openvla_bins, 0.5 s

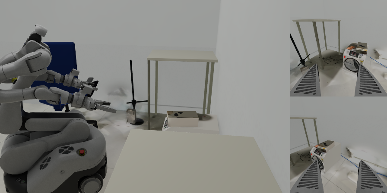R -202 66 1539, 87 22 45, 38 30 -87, 119. L -395 -76 2002, 87 22 44, 36 33 -88, 119. Base. Camera 1238, 0 -94 -34

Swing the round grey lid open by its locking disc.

128 128 128 128 128 128 252 128 128 128 128 128 128 252 147 126 123
